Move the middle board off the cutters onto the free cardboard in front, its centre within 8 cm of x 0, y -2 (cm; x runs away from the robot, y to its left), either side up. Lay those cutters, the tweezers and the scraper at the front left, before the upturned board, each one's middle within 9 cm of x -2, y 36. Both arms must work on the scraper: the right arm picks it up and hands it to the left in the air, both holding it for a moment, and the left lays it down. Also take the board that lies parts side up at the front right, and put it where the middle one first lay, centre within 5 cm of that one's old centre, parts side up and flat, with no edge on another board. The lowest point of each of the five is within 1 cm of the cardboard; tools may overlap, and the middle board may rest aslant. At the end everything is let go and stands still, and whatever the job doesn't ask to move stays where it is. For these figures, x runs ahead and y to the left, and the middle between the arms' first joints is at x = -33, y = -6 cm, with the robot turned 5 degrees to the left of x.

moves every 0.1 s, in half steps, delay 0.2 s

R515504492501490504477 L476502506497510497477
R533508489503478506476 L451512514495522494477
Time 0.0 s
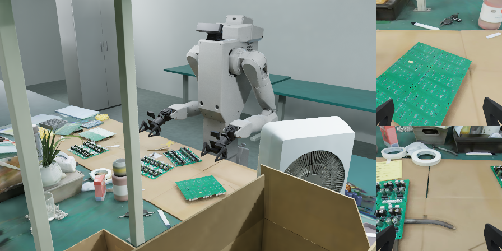C520 R430687722436536432426497567089e540676837 L525688638439538430425501566090e626676759

R543512485505470506487 L430510518492532491488
R544518490508470506500 L431514516491532490500
R546518488508468506500 L430512515492532491500
R549516486507466505500 L430512515495532491500
R546516488508468503500 L428514513495534488500
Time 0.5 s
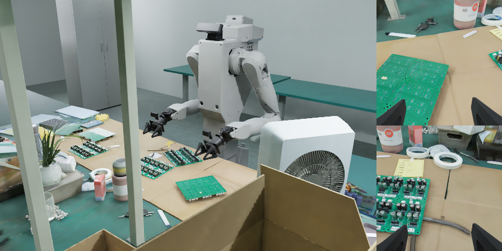C520 R440687716452534419413491548064e533674845 L510688642426537444442509581066e628678747

R545516487511468501500 L428512513496534487500
R546516485513468499500 L430512512498532486500
R543514485516470499500 L431510511498532486500
R538512485518472500500 L430510512499532484500
R538510485518472500500 L432512508500530482500
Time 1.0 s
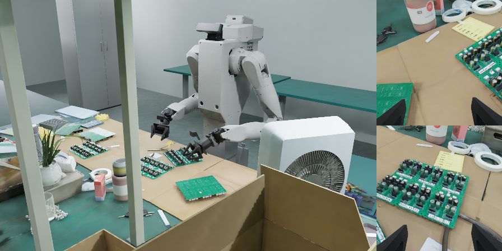C520 R452691711476540412403488521064e520672852 L491690648416544467470515594066e626680725

R536508486520472498500 L429510508501530480500
R535508488521474497500 L429508508500530479500
R532508488523476498500 L429506505500530476500
R530506486524476500500 L427508506500530473500
R529504487525478501500 L425508506500532470500e417476384
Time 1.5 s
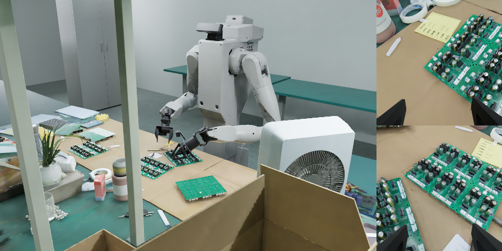C520 R463695707498556417401490495064e503671852 L475693653419558490499515599066e616680702

R523502487524478503500 L419508509500534467500e406466380
R523500487524480503500 L416508508499534463500e392458377
R523502487525480501500 L413510508498536459500e378446373
R519502488524482503500 L409510509497538455500e364434372
R515500487522482504500 L406510509495540453500e351424373
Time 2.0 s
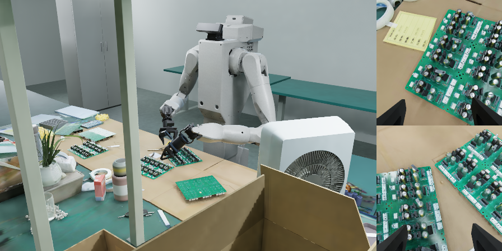C520 R473697704514573433404494473064e485671846 L461695657430572507522512597066e602675683

R502500493514490504500 L423504502495532461500e375434400
R500498494508494503500 L423504502494532460500e369430408
R503502500510496502500 L426500502492530461500e368430419
R513508502513494499500 L431500501493526466500e377432433
R510502493507498499500e578542464 L444498497494520473500e401446452
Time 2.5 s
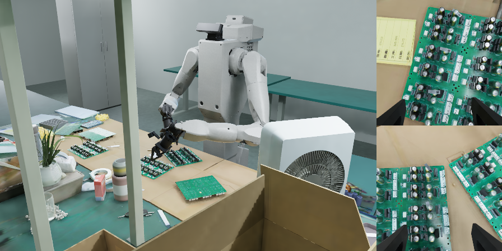C520 R475698702519582445408495461064e476671838 L451698660449584517542507591066e585667669

R523504493507498496500e564534467 L453496496494516478500e415454466
R524504497506496495500 L461494495494510484500e436466480
R513502496504498499500 L473496500496506490500
R507504502506498500500e523512484 L481502503499506493500
R506502500506498500500e525512480 L487510506499506490500
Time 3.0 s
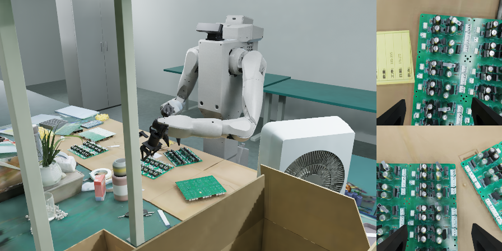C520 R478698701521584451410497457064e485677831 L441696660464591519553504584066e568658661

R513500496504498496500 L487510504498506491500
R510502496506498497500 L484504503499506493500
L489500502e478500509
Re514504495 L493500501e488504511
R504498502e514504501 L497504503
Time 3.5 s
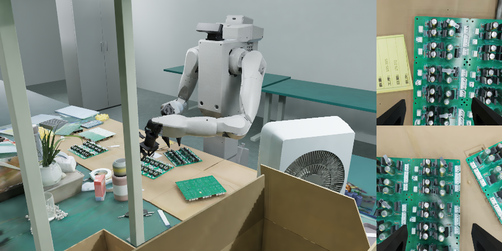C520 R478699701521587455411498455064e487679828 L439697661471594520558500581066e563655660

R507500502 L504514507
R503500503 L505514506
L504512504
L503510503
R503500503 L503508503
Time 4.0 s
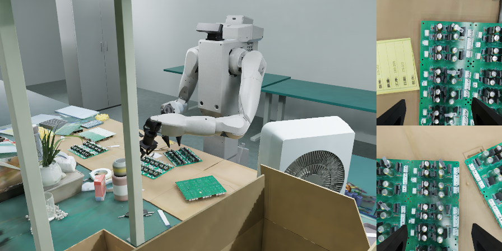C520 R479698700521587455411498455064e488679827 L438696660470593520558501582066e561655661

R503500503 L503506503
L503506503
L503506503
L503506503
L501506501
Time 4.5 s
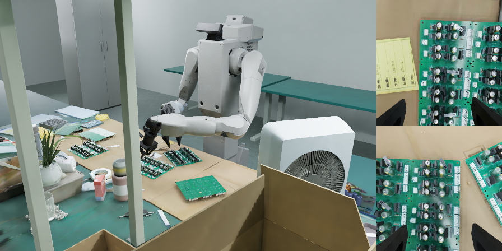C520 R479699700521587455411499455064e488679827 L438697660471593520557501582066e561655661

L501504501
hold
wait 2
R503520503 L501520504500502500500
R504540504 L504540507
R510556508500502500500e573514504 L507560510499504499500
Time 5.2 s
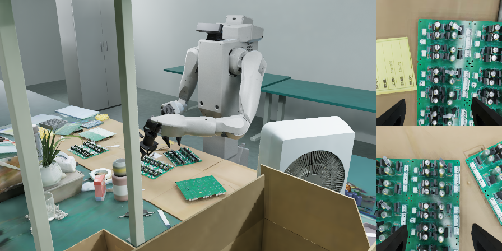C520 R479699700521587455410499456064e491680827 L438698660471594520558501581066e561656662

R511562509e586514500 L509568516
R517554504 L504560513
R517548501 L501548507500502500500e498524531
R503534500e544506492 L500534503e496520528
R497526500e547506487 L498526507
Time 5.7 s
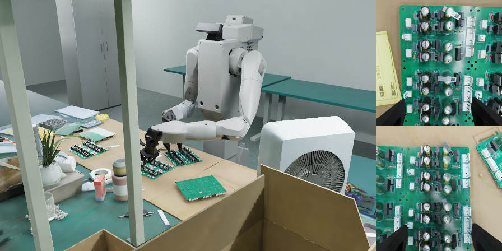C520 R481712702522587455410500457064e503682827 L440712662472594520560501580066e562659666

R505510493497502500463 L500514506503500500462
R514504495497498497463 L499506501501500501462
R504500499499498499476 L500504500500500500476
R501498499500498500481 L501504501500500500481
R500498497499498501481 L500502500500500500481
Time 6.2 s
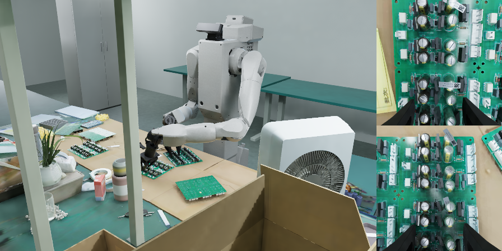C520 R480715702521587455409499458048e509683826 L439715662472594520560501580048e562662669

R499500499499500501481 L500502500500500500481
R499478499 L501488501
R500458500 L501472501
R494444508 L500460500
R487434512e502502496 L499452499
R476436521e506500497 L492440494
R470442527 L488432492e492490491
R493464517 L489450494e492494497
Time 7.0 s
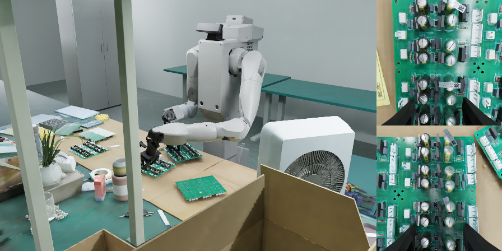C520 R476706706519588456409500459048e507682827 L442711663474594520560499580048e563661668

R503484506 L489472499
R501494499 L494488505
R503494497 L496490504
R503494497 L493486501
R503494497 L493486501
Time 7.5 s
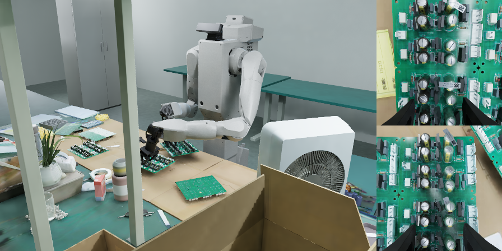C520 R475702709520587455409499459048e507682828 L441706663473594520560500580048e563660667

R503494497 L493486501
R500494497 L493486501
R500496497 L493486501
L494488500
L494490500
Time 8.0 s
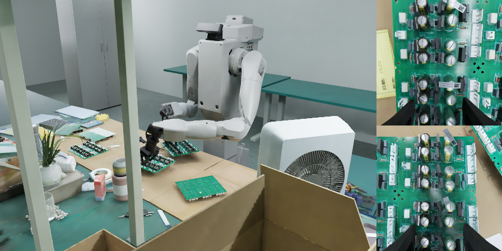C520 R475702708520587455409500458048e507682828 L441706663473594520560500580048e563660667

L497492500
L497494500
hold
hold
hold
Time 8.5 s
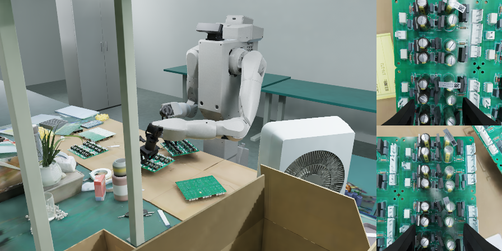C520 R475701708520587455409499458048e506682829 L440705663473594520560500580048e562660667

R482500516500496500490
R464500532500494500490
R448502547501494501490
R438506553503494503490
R448506552501492499490
R449508551501492499490 Le496510517
R446508551503492500490 Le496512520
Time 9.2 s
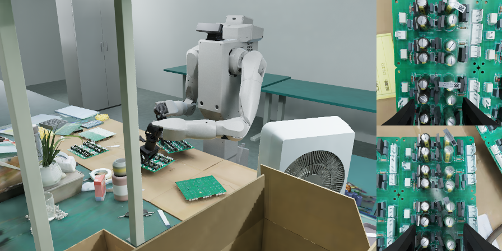C520 R465700717524586455413499452048e501679834 L440705663473594520560500580048e562660667

R448508552503492500490e444470551 L500504503
R445506552503492500490e436464558 L504510510
R437508559504492502490 L504512507
R433508560506494503490 L525508507500492500490
R442508555504494502490e449462548 L549506510500482500490e550536528
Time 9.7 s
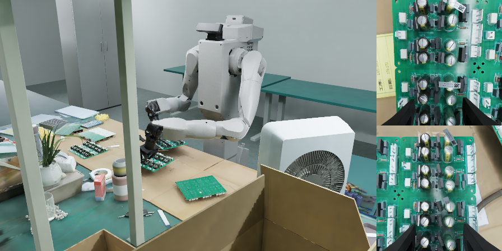C520 R452700729528586458417500445048e491674843 L440704662472594520559500581048e563662670

R452506551501492499490e445456552 L566508511501478499490e565544536
R443506559503490500490 L572522514502478496490
R429508561504494504490 L572524524502480496490
R439508555504494502490e455456540 L571514522499480499490
R451506550501492499490e451452541 L569508526499478501490e538572641
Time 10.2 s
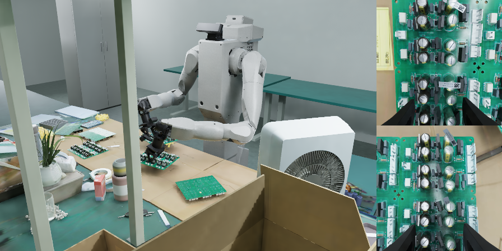C520 R437700741529587460421499439048e480665853 L452704664470594516545499589048e572670677

R442504558504492502490 L581512551504480499490e542568651
R432504559504494504490 L590518561506486497490e555558639
R444506551503494500490e460456530 L596520559504488499490e566548624
R471504531e465460526 L596520559501496499490e574536600
R482504519 L590518561501502499490e575526580
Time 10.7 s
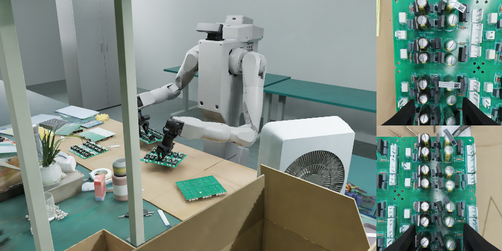C520 R426700751534586461425499433048e472657860 L465703668468594511534501594048e581680697

R491502508 L579516564501510499490e569518562
R500504503 L566516562501518499490
R497502503e487480512 L559516554500522497490
R497502503e484478515 L560512551500524497490
R494502508 L560518551499528499490e557500524
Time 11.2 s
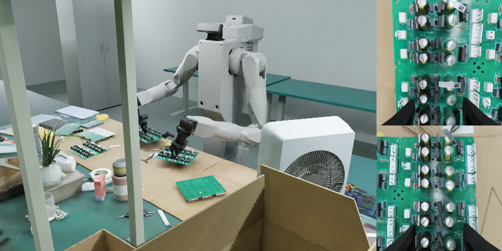C520 R425700753534586462426500433048e468653862 L482705681469594514543500590048e596684711

R490500509 L561524553500532500490e560498522
R494502505 L546546545501522499490
R494502505 L535564530500512497490
R496502504e490486507 L521558514
R496502504e488484508 L511540515
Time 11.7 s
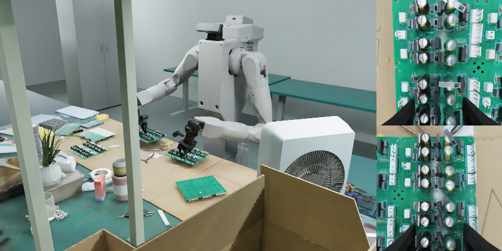C520 R425701753534586463426500432048e466650864 L493711690472594519559501581048e606684715

R494502505 L504524510
R496502504 L501518507e509498492
R497502503 L504514507501502499517e511498488
R497502503 L504510502499502499517
R497502503 L506508500499500499515
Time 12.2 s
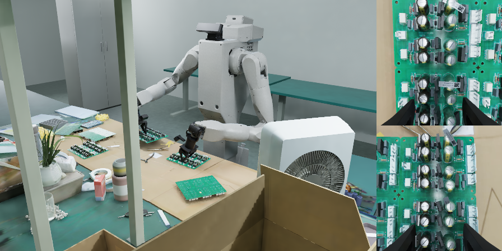C520 R425701753534586463426500432048e465649864 L494715691472594521560500580049e609684716

R497502503 L504508502
R497502503 L506490503
L505472506
L496460504
Re493490504 L489466499e490496466
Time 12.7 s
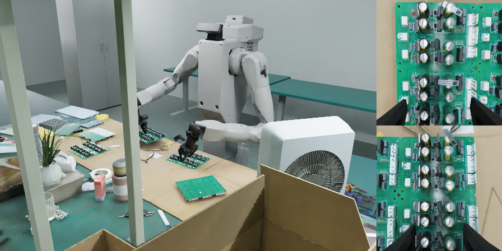C520 R424701753534587463426500433048e465649865 L494712692472593522560499580063e609684714

Re493490504 L489474502e489496467
L496488498
L496494501
L496496504
L493496504
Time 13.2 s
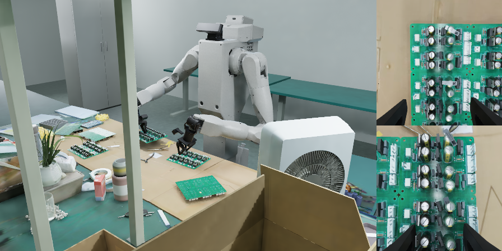C520 R424701753533587463426500433048e464648865 L491704692471593522560500580063e606683709

L493496504
L493498504
L493498507
L494498505
L498504504
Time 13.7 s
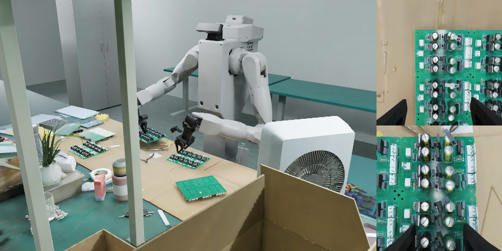C520 R424701753533587463426500433048e464648865 L488701692472594521560500580063e604683707

L501508501
L504510502
L503510503
L504510504
L504510504
L504512504
L504512504
L506510503
L506510503
L504512502
L506512503
L506510503
L481512506497502497470
L459514508496502496470
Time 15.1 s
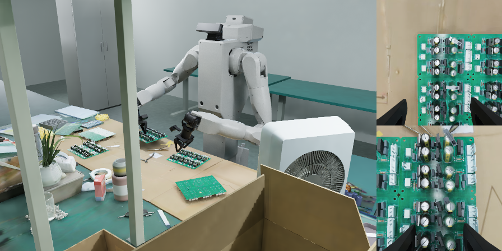C520 R424701754533587463426500433048e464648865 L488700692471593521560500580063e600683706

L437510511497502497482
L430508509497502497500
L432510508
L431510511497504497500
L431510511
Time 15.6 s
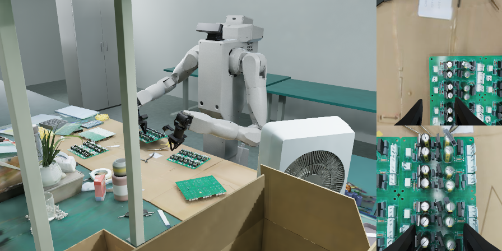C520 R424701754533587463426500433048e464648865 L474700694473594520562501579032e589683705

L430510509496502496500
L430510509496502496500
L430508509494502497500
L430510509496502498500e430488518
L430512509497504497500e430484518
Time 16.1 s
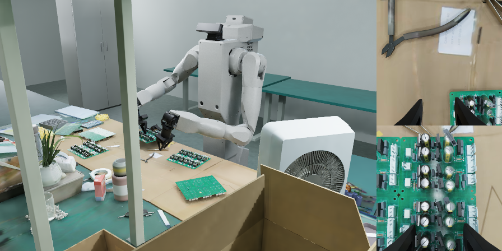C520 R424701754533587463426500433048e464648865 L457701697476595520563500578032e572680705

L430512515497504497500
L430508509494502497500
L457508506
L464510505
L466514504497502497500
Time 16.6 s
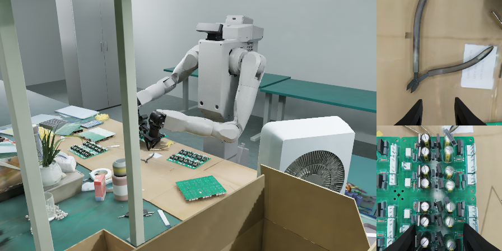C520 R424701754533587463426500433048e464648865 L440701699478596519564500577032e556676706

L464518505496504496500e467484490
L473508503e478486485
L480508499
L483512496
L484514501
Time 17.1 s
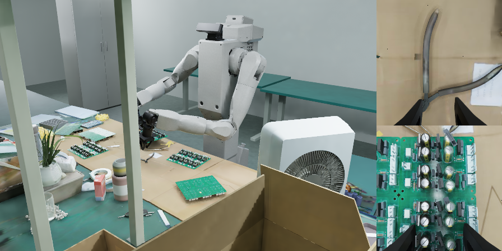C520 R424701754533587463426500433048e464648865 L433701700479596518566500575032e549673706

L486512505
L487512504e489492488
L487512501e490490482
L489512494494500497500
L495514494
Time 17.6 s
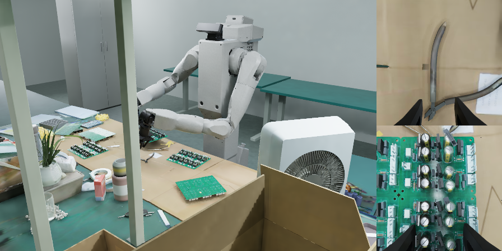C520 R424701754533587463426500433048e464648865 L428701702479596519566500575032e545671705

L500516497
L503514500
L504514499
L504514499
L504514499
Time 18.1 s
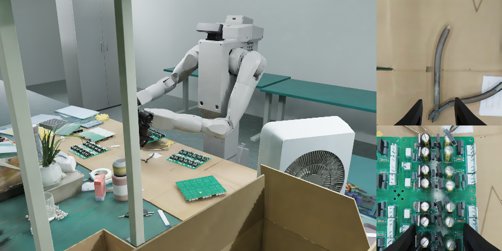C520 R424701754533587463426500433048e464648865 L427701700479596518566500575032e544670704

L504512499
L503508500
L501504499
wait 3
L500518500
L499534501500502500500
L498550507
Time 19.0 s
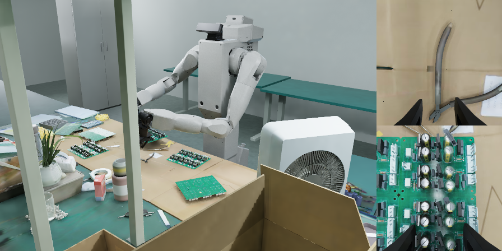C520 R424701754533587463426500433048e464648865 L427703699479596516565502576032e544670704

L498554513
L497554511503504500500e500502506
L497552508e500500503
L501542501
L500528500
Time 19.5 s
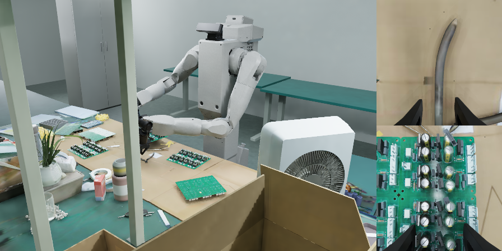C520 R424701754533587463426500433048e464648865 L427716702480596518567501574032e544671707

L499514501
L500512506
L503512503501500499468
L503510503501500499468e502500493
L508510509503500497482
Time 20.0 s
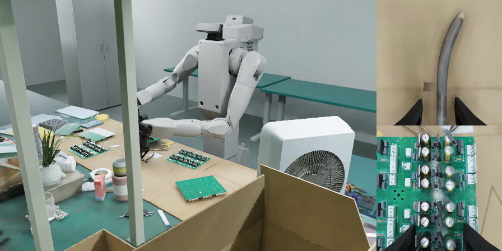C520 R424701754533587463426500433048e464648865 L425719699478596516566503575018e544671707

L508510509503502497492
L508510509503502497492
L508510509503500497492
L508492509
L508476509
L510462505
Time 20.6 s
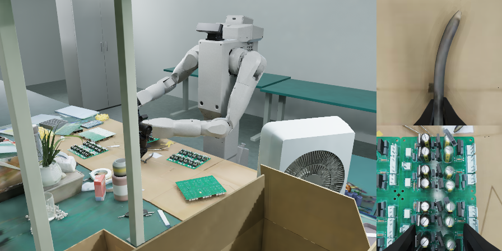C520 R424701754533587463426500433048e464648865 L425719699478596516566502575009e545671706

L507452496
L513444488
L521444481
L528450480
L531456480e523498457
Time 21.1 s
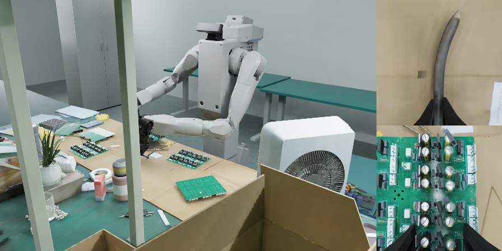C520 R424701754533587463426500433048e464648865 L430709700480596518567500574009e547671702

L519472488e513496470
L503486492
L496492501
L497492503
L497492503
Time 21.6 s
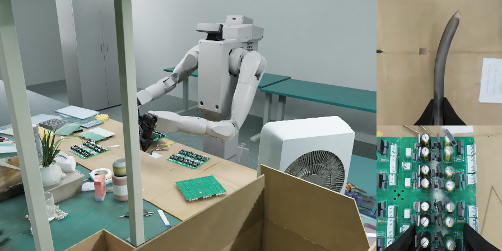C520 R424701754533587463426500433048e464648865 L434704698480597517567501574009e551671696

L499494501
L499496501
L499496501
L499496501
L499496501
L499496501
L499496501
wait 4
R502500485 L519502488
R504502472 L541502474500496500492
R501496462 L562506461499492499492
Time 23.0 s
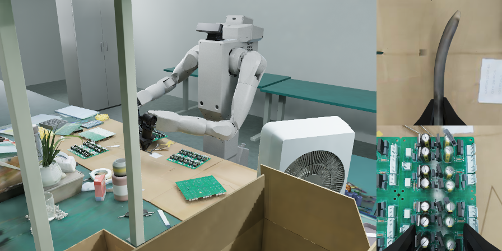C520 R424701753533587463426500433048e463648864 L434703698480596517567500574009e553672695

R499494457499498501490 L573514453500490497492
R498494456 L574516457500492497492
R500494452 L571510460499492499492
R500496452499498501490 L570508461499492499492
R503496452 L571508460500492500492e564518502
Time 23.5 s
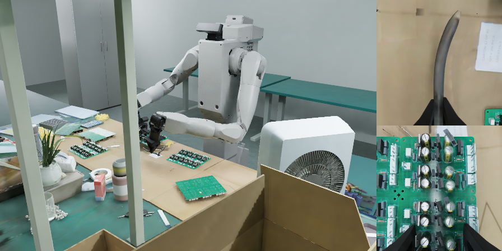C520 R426702744534587464427501432048e460651858 L449703688479597516562500578009e565674691

R501494453 L572510457499492499492e565518506
R500494452 L571514463499492499492
R500496452497498500490 L571514468500494497492
R503496452e482508465 L573510467501494499492
R501494450e481506466 L573508458499492499492
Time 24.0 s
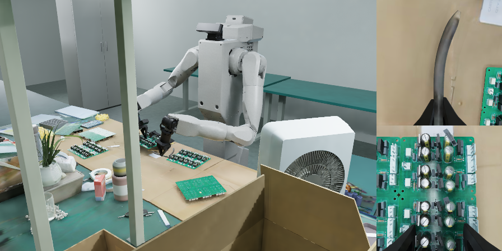C520 R428703734535587465428501431048e458655850 L464704679478597514557500582009e579677689

R500492452 L572508457499492499492
R495490453497500503490 L570510464499494499492
R501494450 L570510464500494500492
R507496451499498501490 L571510463500494500492
R504496451 L571510460499492499492
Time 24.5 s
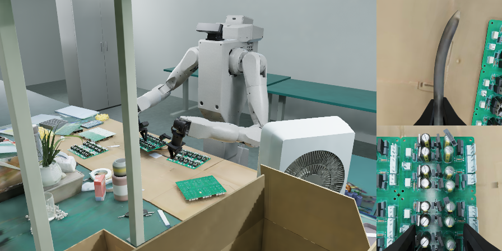C520 R429703724535587465428500430048e455658842 L480704669477596514551500586009e594678688

R501494450497498500490 L571510463499492499492
R501494450 L570508464499494499492
R503494452e484504461 L570508464499494499492
R504494451499498501490e482502459 L571508463499494499492
R501492450 L571508463499492499492
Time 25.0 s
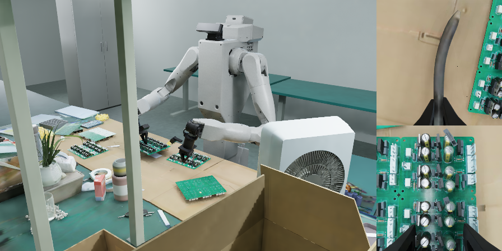C520 R431704713536587465430501429048e453661832 L496704660476596512545500589009e608677688

R496490450 L570510464499492499492
R503492449 L568510465499494499492
R507496451499498499490 L568508465499494499492
R507496451 L570508464499494499492
R503494449 L570508464499494499492
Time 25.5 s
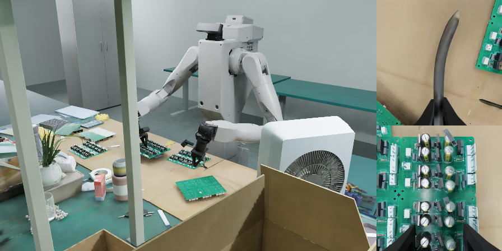C520 R432704703536587466430501428048e451662823 L511705650475596510539500592009e621675689

R503492449499498501490e487498458 L571508465499494499492e558480499
R505492449e485496460 L570508467499494499492e560476497
R501490450 L573508464499494496492
R500490449496500501490 L571506460497492497492
R503494449 L568508465499494499492
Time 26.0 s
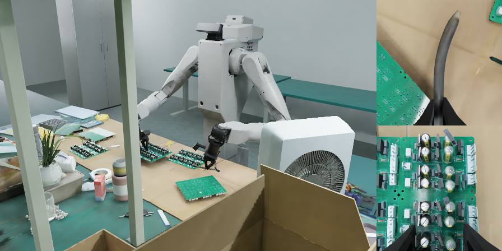C520 R434705693537587467432501427048e450663813 L527705640475596509533500595009e633671690

R507496448 L568510468500494500492
R507494448499498501490 L570510467501494499492
R504492448 L570508464500494497492e550472498
R504490448497498500490 L567508464497494497492e551468494
R505492449 L573508461497492497492
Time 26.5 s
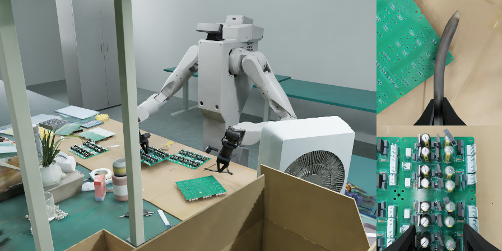C520 R435705682536587467432501426048e449664803 L542705632473596508527500596009e642667692

R507494451499496501490e492492456 L574508460499492499492
R508494449e491490454 L570510467501494499492
R503494438 L567518470500494497492e537478505
R504498427496498501490 L564524467500492497492e534478505
R509522435 L551546473
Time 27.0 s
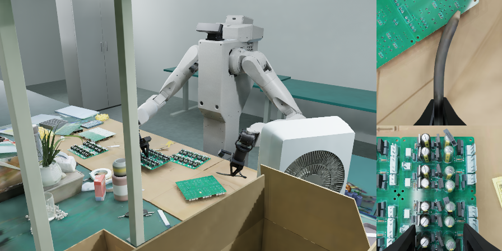C520 R437706672537587469433502425048e450664793 L557706622473596505520500598009e650663693

R512542451 L533564483
R507542478 L513556499
R500530492 L505542509
R500512494 L504522502
R497506494 L503512497
